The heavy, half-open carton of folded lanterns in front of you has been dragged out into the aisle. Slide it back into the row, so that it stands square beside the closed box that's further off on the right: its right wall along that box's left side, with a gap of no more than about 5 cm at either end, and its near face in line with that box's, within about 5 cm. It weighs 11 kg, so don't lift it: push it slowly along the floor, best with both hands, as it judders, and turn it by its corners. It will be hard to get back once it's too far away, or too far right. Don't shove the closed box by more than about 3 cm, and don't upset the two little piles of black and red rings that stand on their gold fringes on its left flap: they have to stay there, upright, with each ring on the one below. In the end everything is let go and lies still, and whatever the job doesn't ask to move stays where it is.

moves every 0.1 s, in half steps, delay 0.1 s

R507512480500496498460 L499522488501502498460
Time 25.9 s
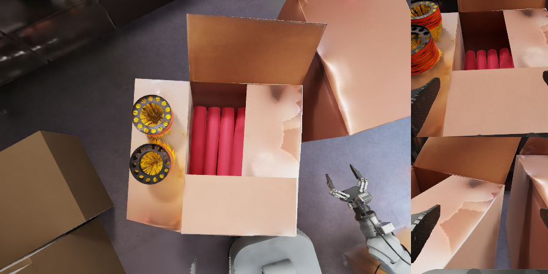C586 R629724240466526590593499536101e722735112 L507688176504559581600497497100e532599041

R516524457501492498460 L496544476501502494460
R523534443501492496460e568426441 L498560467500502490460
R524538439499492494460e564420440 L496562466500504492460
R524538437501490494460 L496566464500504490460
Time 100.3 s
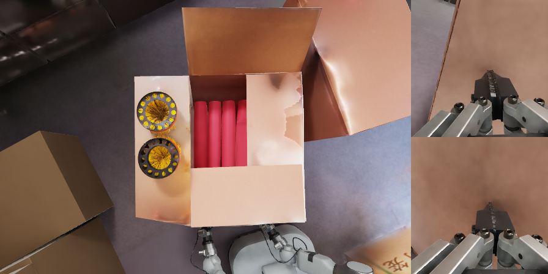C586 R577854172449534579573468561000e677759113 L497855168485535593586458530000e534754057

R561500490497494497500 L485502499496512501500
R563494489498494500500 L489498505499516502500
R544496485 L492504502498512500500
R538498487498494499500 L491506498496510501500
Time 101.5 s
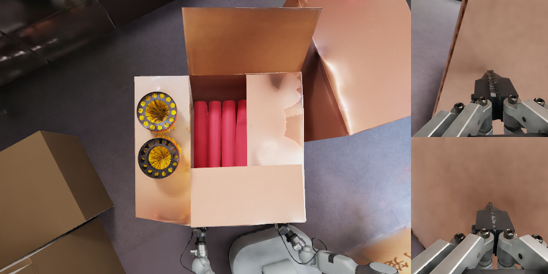C586 R599852170445536575568468566000e696753115 L493855169501537593590460515000e526753062

R517502492 L498504499
R517502494 L496504499498504500500
R509502494
R504504491
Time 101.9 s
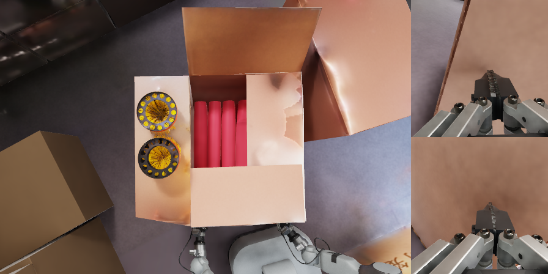C586 R601852170444536574567468567000e698752115 L493855170502537593591460514000e526753063

R502504491
R502504491
R502504493
R502504493
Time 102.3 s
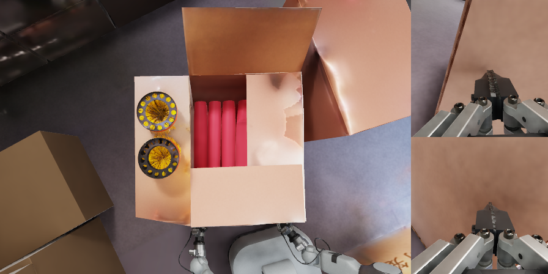C586 R601852170444536574567468567000e698752115 L493855169503538593591460514000e525753063

R503504495
R501502498
hold
hold
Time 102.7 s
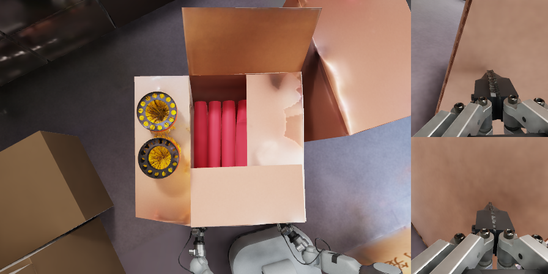C586 R601852169444537574567468567000e699752115 L493855169503538593591460513000e525752063

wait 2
L502496500500502498500
L504492499500504498500
L501486506
L498486511
L497486515
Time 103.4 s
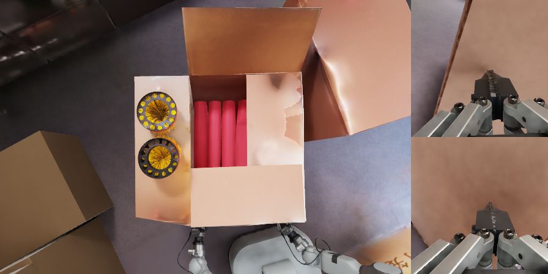C586 R601852169444537574567468567000e699752115 L493853170505538592591460512000e524752061

L497486515
L492474527505500503500
L486454546513500503500
L482438562517498504500
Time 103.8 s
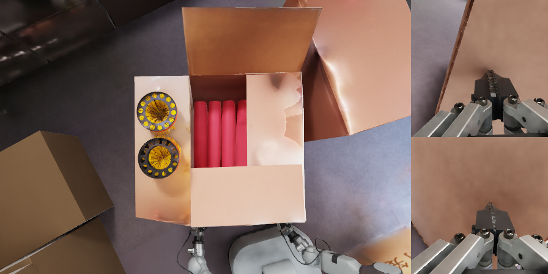C586 R601852169444537574567468567000e699752115 L493853171505539592591460512000e523751061

L475422578522496505500
L474416582522496505500
L473412587524496505500
L471404593526496506500
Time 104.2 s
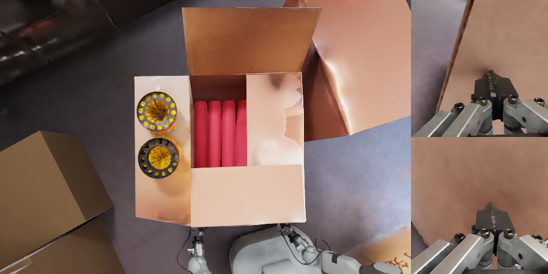C586 R601852169444537574567468567000e699752115 L493853171505539592591460512000e523751061

L468398598528496506500
L468398598526496506500
L470398598526498506500
L470398598526498506500
L470400598528498506500
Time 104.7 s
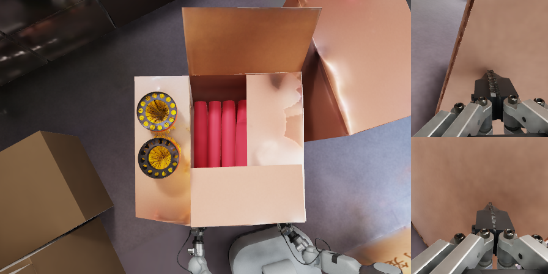C586 R601852169444537574567468567000e699752115 L493853171505539592591460512000e523751060

L470400598528498506500
L470400598526496506500
L470398598526496506500
L470398598526496506500
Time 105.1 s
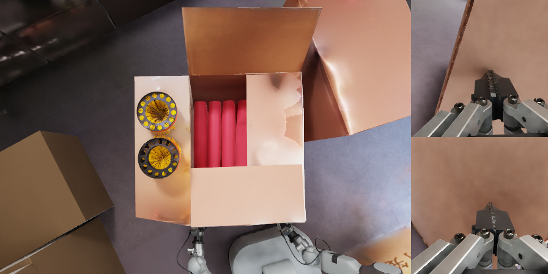C586 R601852169444537574567468567000e699752115 L493852171505539592591460512000e523751061

L468400598528498506500
L468400598528498506500
L470400598526496506500
L470398598526496506500
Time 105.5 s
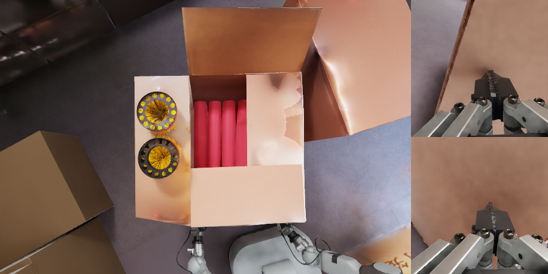C586 R601852169444537574567468567000e699752115 L493852171506539592591460512000e523751061

L470398598526496506500
L500500500500500500500
hold
L499498504
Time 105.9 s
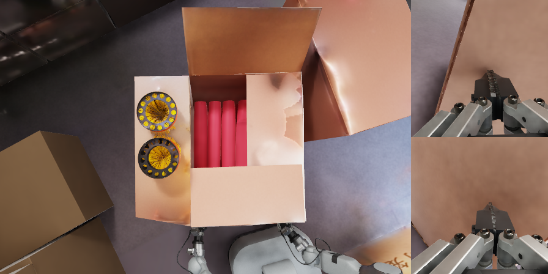C586 R601852169444537574567468567000e699752115 L493852171505539592591460512000e523751061

L499498504
L499498504
L499496504
L499496504
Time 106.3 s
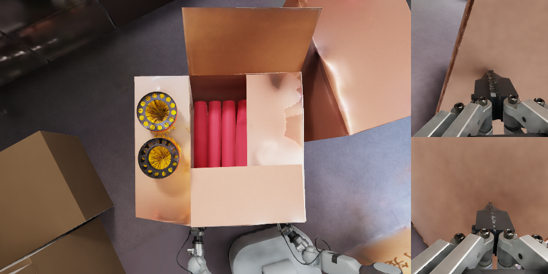C586 R601852169444537574567468567000e699752115 L493852171505538592591460511000e523751061

L501498485
L501498469
R471502499500504500500 L504504466
R442506497500508500500 L502506475
R442502497500508502500 L499502488
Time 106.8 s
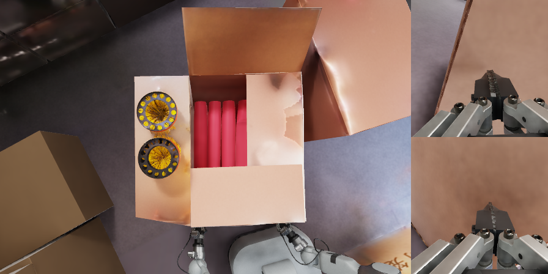C586 R598853169445537575568468566000e696753114 L493852167505538592591460512000e524751058

R449504502500508500500 L500504492
R446508505500510498500 L502506493
R447500500500508502500 L503506495
R448502508500508502500 L505506503500498500500
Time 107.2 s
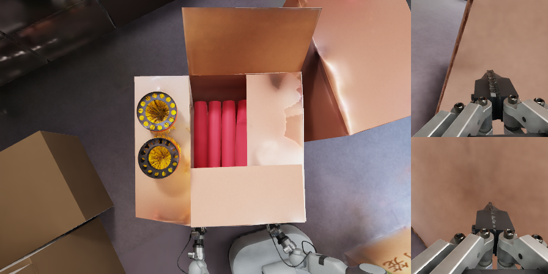C586 R584853167449537578572469562000e683758112 L493853166505538592591460512000e524751059

R446508517501512498500 L504506509
R446500515500508500500 L506504507
R476500518 L501502512
R507506529 L500502518
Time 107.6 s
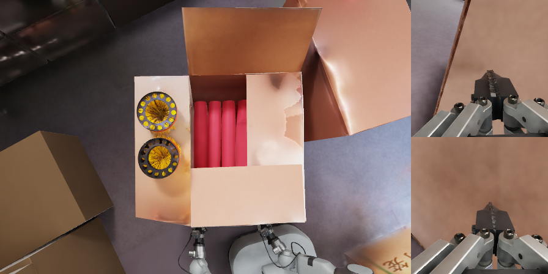C586 R576854169453538580575469559000e675760110 L493854168503538593591460513000e525752060

R503496528 L501496520
R497490523 L499492515
R493488522 L496488511
R491486521 L495486512
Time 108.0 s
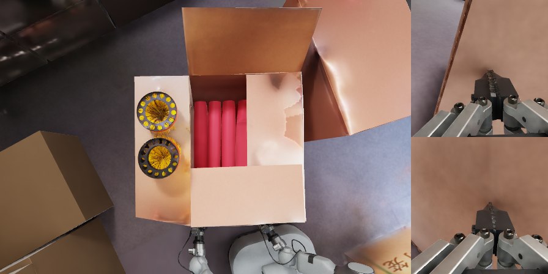C586 R576853173453538580575469558000e675760112 L493853171504538592591460513000e524752061

R491484523503502503500 L487466530507500502500
R491484521505504505500 L477448549515498505500
R486476528505504505500 L468430565520496506500
R484470537505502505500 L462412581522496507500
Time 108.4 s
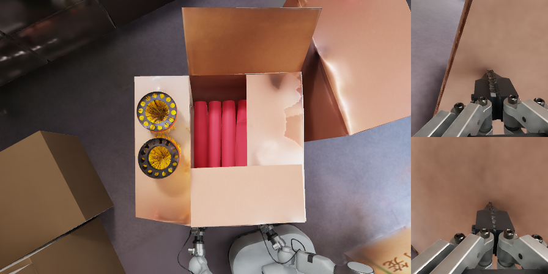C586 R575853174454537581576469558000e674760112 L493853171504539592591460513000e524752061

R483468539506502507500 L460410583522496507500
R483468539506504507500 L459406586524496507500
R481466542508504506500 L459404588524496507500
R500500500500500500500 L500500500500500500500
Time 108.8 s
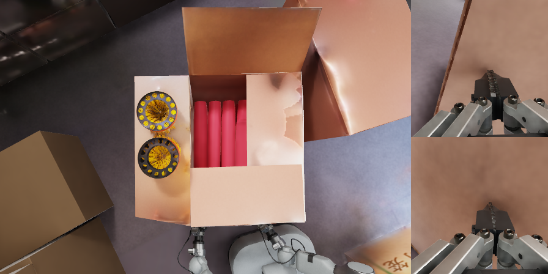C586 R575853174454538580575469558000e675760112 L492853171504539592591460513000e524752061

L500500500500500500500
R503502497 L501496504
R504502499
R504504499 L500496502
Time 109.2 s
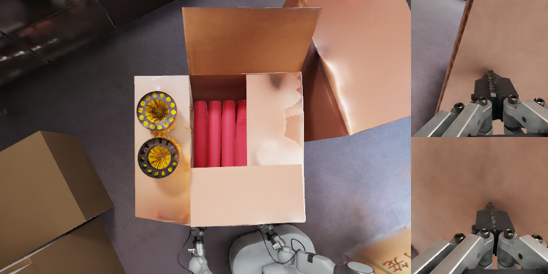C586 R575853173453537580575469558000e674760112 L492853171503538592591460513000e524752061

L500496502
L500496502
L500496502
L500496502
L500496502
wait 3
R503504495 L505506495
R507510488501502498500 L509516486500504500500
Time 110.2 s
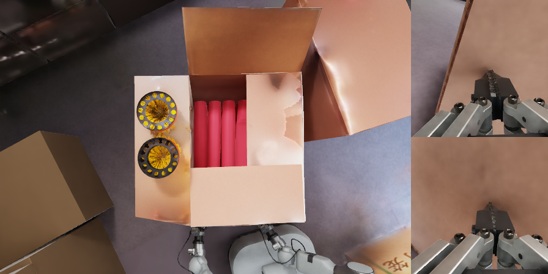C586 R575853173453537580576469558000e674760112 L492852171503537593591460513000e524752061

R503504495 L504512493
R495496505 L494504499
R491488514 L494494508
R493486520 L492490510
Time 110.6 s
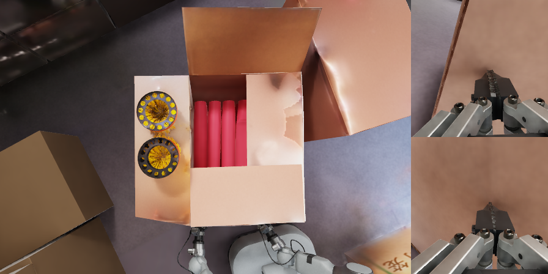C586 R575853173455537581576468557000e673760111 L493853171505537593591460512000e524752062

R493484522500500502500 L484472528505498503500
R491482525503502505500 L475452549514496505500
R488474534505502505500 L468434565518496506500
R483468541506502507500 L459416580522496507500
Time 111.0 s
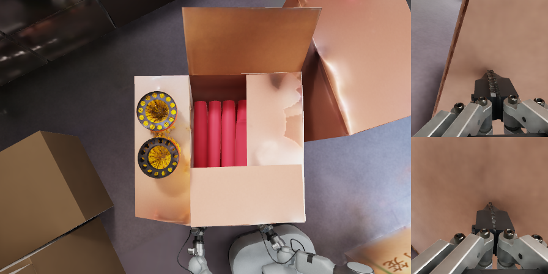C586 R575853174454538581576469557000e674760112 L493853171505538592591460512000e524752061

R475462549508504506500 L456406591524496507500
R468456557508506508500 L450398602527496508500
R500500500500500500500 L500500500500500500500
R500500500 L500500500500500500500
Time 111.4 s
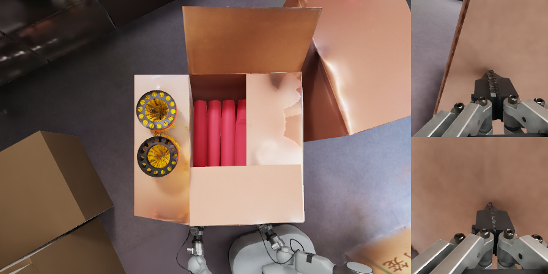C586 R574853172454538580575469558000e674760112 L492852172504538593591460512000e524752062

R496494511 L499496504
R499498502
hold
hold
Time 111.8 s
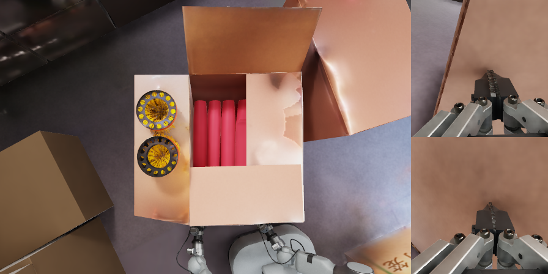C586 R574852173454538580576469558000e674760112 L492851172504537593591460512000e524752062

hold
R501506498 L501512496
R504516491501502498500 L501524487496500499500
R501510498 L499518494
R497500503 L496506501
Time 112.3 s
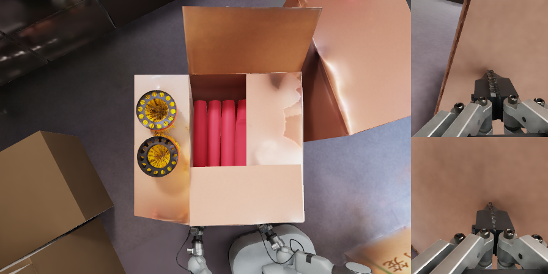C586 R574854173455537581576468557000e673760112 L491853172504537593591460512000e524752063

R495492512 L498494507
R494488518 L495490512
R494486520501500504500 L487470530507500502500
R493482524503502505500 L477450551514498505500
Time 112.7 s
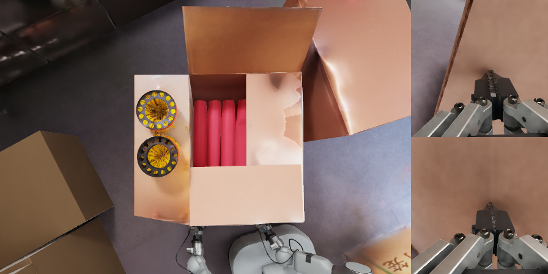C586 R573853174454538581575468557000e672760112 L491853172505539592591460512000e523752063

R489474533505504505500 L471432567518496506500
R484468543508504506500 L462414583522496507500
R477462549508504508500 L459406594524496507500
R500500500500500500500 L500500500500500500500
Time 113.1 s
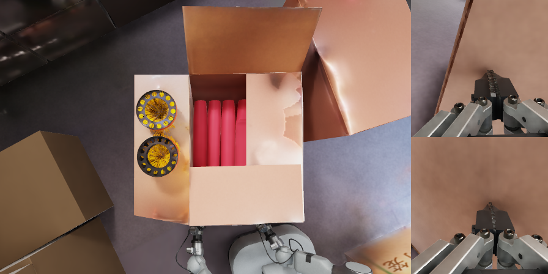C586 R573852174454538581576469557000e672760112 L491853173504539592591460513000e523752063

R500500500500500500500 L500500500
R510504498 L506498499
R510502498 L506500499
R508504498 L506500499
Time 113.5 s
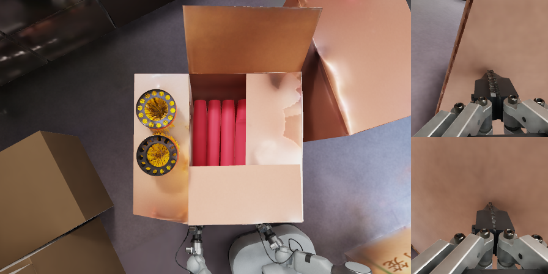C586 R572852174454537581576469557000e672760112 L490852173504538592591460513000e523752063

R506504499 L504502499
R505502497 L504502499
R510512489 L508514492
R515522484499498496500 L510524483500504500500
R506514492 L506518490
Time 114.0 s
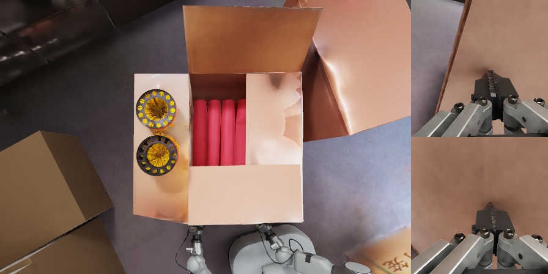C586 R574854173454537581576469557000e672760112 L491852173505536593591460510000e523752064

R495498505 L495506497
R493488514 L493496506
R494486518 L492490508
R493486520503502503500 L484472527505498503500
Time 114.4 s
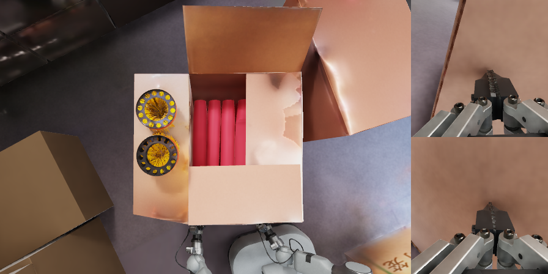C586 R573853174454538580575468558000e672760112 L491853173506538592591460511000e523752065

R491484521505502505500 L476452547511496504500
R487476530505504505500 L470434563517496504500
R483468539505504505500 L461416579522496507500
R476464545506504507500 L458406590524496507500
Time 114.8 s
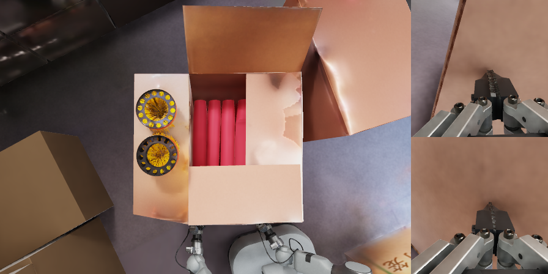C586 R573853174455538581575468557000e672760112 L491853173506538592591460511000e523752065

R467458553508504508500 L452398602526498506500
R500500500500500500500 L500500500500500500500
R500500500 L500500500500500500500
R504506501 L495494512
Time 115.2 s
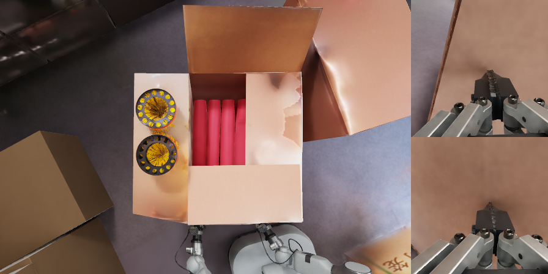C586 R572852174455537581576469557000e672760112 L491853173506537593591459510000e523752065

R504504501 L495498505
R506504499
R504504499
R504504499
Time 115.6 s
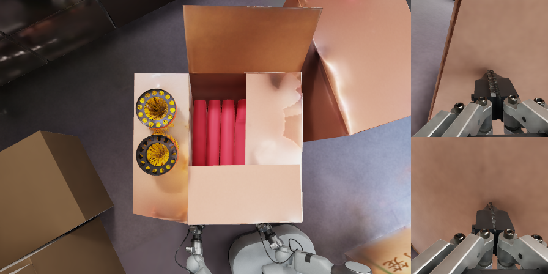C586 R572853174454537581576469557000e672760112 L491852174507536593591459510000e523752066

R504512493 L492510494498498500500
R507518486 L487520487496496501500
R501508494 L484514494494496501500
R495496503 L490502500
R489488513 L493492506
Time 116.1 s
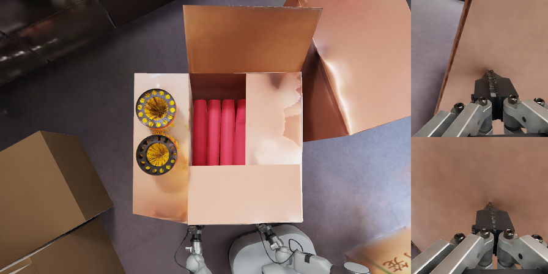C586 R573855173455538581576468557000e671760112 L489853174505538592591460512000e523752067

R490486519 L492486510
R493486520502502501500 L483468531507498502500
R491484521503502503500 L473448550515498505500
R487476530505502505500 L466430566520496506500
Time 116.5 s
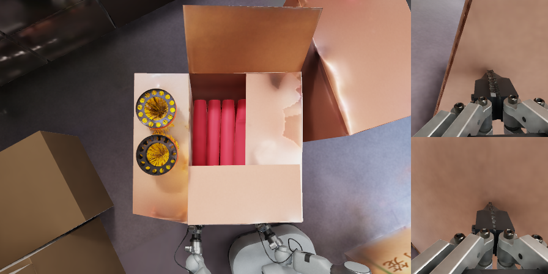C586 R572853174455538581576468557000e671760113 L489853174505539592591460512000e522752065

R484470537506502507500 L458410582522494507500
R478464544506504507500 L452402594525496509500
R471460552508506508500 L447394605527498508500
R500500500500500500500 L500500500500500500500
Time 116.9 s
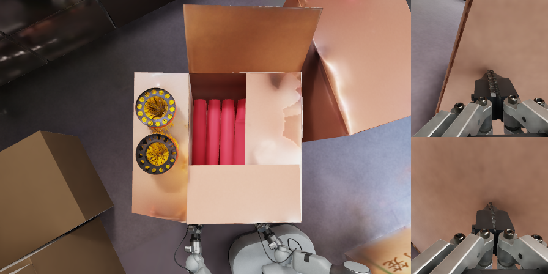C586 R571853175455538581576469557000e670760113 L488852174505538592591460512000e522752066

R500500500 L500500500500500500500
R508502498 L504498501
R508502498 L506500499
R506502499 L504500499
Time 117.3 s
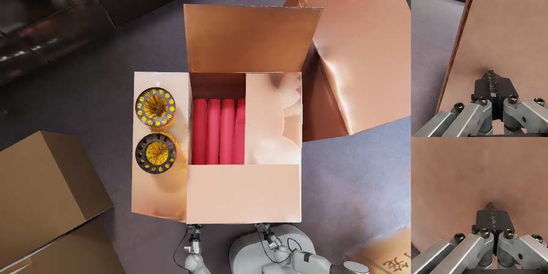C586 R571853175454538581576469557000e670760113 L487852175504537593591460512000e522752066

L504500499
L504500499
L504500499
R502508493500502500500 L506512492498502500500
R503514487 L511524485498504499500
R494506493 L506518490
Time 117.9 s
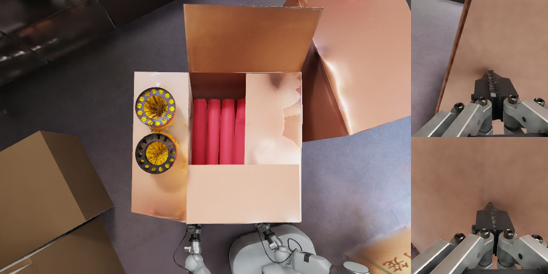C586 R572854174455537581576469557000e670760112 L489852175505536593591460510000e522752067

R491494506 L496508499
R489486515 L491496504
R490484519 L490490509
R491486521502502501500 L480470527505498503500
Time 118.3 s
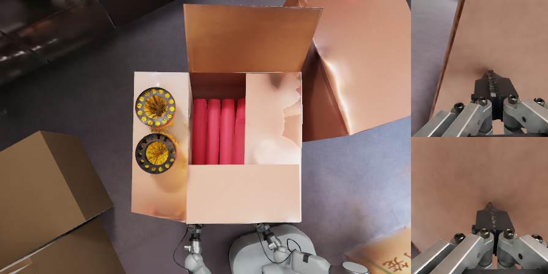C586 R570853175455538581576469557000e669761112 L489853175506538592591459511000e522752068

R489484521505502503500 L472450548514498505500
R487476530505502505500 L464432564518496506500
R482470537506502507500 L457414580522496507500
R476466545506504507500 L452406592523496509500
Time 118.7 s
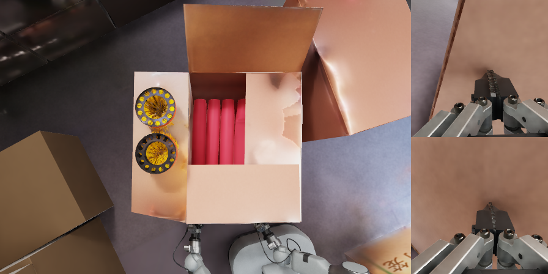C586 R570853175455537581576468556000e669761112 L489853175507538592591459510000e522752068

R469460553508504508500 L446398601525496509500
R500500500500500500500 L500500500500500500500
R500500500500500500500 L500500500
R498496511 L504500499
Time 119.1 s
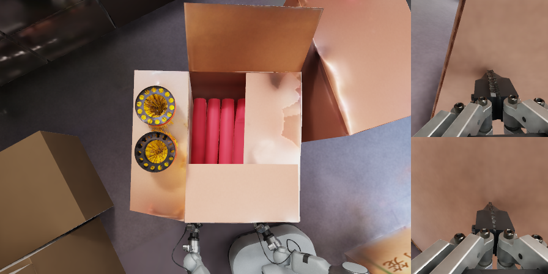C586 R570853174455537581576469557000e669761112 L487852176506538592591460511000e521752069

R496494509
hold
hold
hold
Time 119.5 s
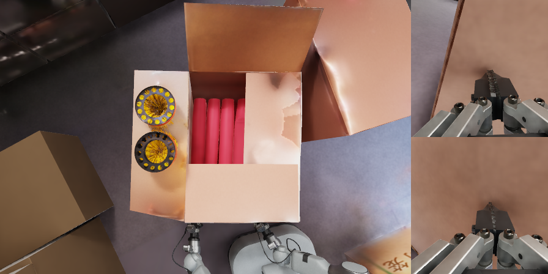C586 R570852175455536582577469556000e668761112 L487852176506537593591460511000e521752069

R494508493500498498500 L499512494
R492516485 L495522487498502500500
R490508494 L492516492
R493498506 L492506500
R494490516 L491496504
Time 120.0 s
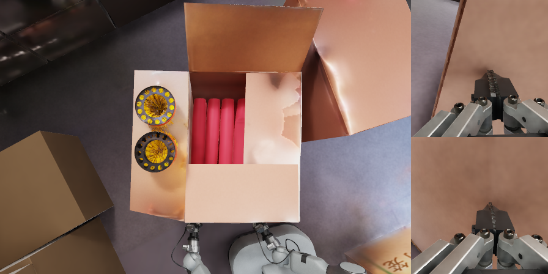C586 R569854174455537581576468557000e667761112 L487853176507537593591460509000e521752072

R493484520 L488490511
R493484522 L480472529505498503500
R491484523501502504500 L473452550514496505500
R489478529503502505500 L466434566518494506500
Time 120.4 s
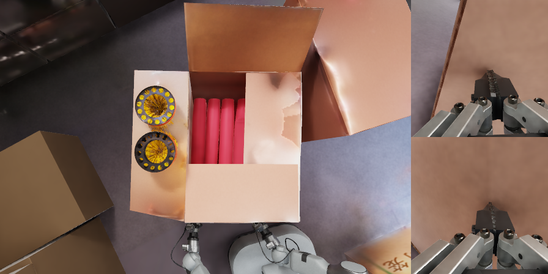C586 R568853175455538581576469557000e667761113 L487853176507538592591460509000e521752071

R484472537505502505500 L458416582520494507500
R478468544506504507500 L452406594522496507500
R471462550508504506500 L449398605524496507500
R500500500500500500500 L500500500500500500500
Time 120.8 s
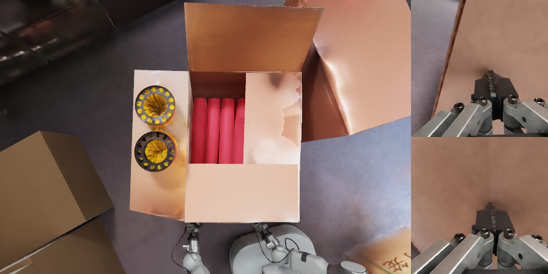C586 R568853175455538581576469557000e667761113 L487852176507538592591460509000e521752070

R500500500 L500500500500500500500
L499496502
R501502498
hold
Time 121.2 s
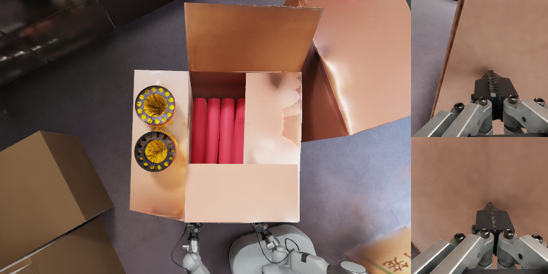C586 R568853175455537581576469557000e667761112 L487852176507537593591460509000e521752071

hold
hold
R505508495500498498500 L494510493498498500500
R510514489 L492522485
R505508497 L490514492
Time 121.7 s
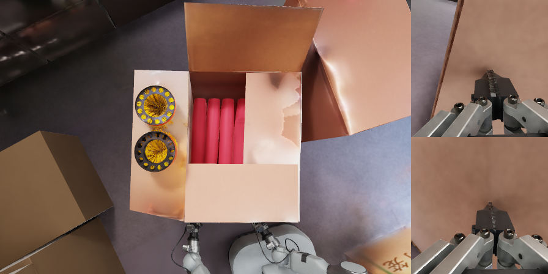C586 R568854174454537581576469557000e667761112 L486852176507536593591460509000e521752071

R499498506 L490504500494498499500
R494488516 L489496505
R493486520 L486490511
R495486522 L478472530507496502500
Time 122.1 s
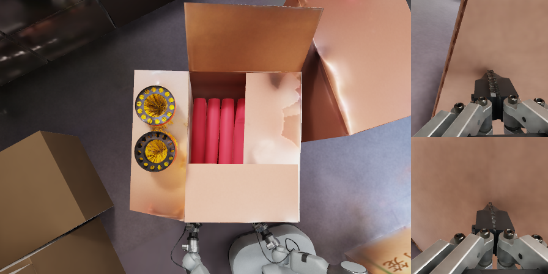C586 R567853175454538580575468558000e667761113 L486852176507538592591460510000e521752071

R495486522503502503500 L470452548514496505500
R492480529505504505500 L462434567518494506500
R488474536505504505500 L456416582520494507500
R482468543505504505500 L450406594522494507500
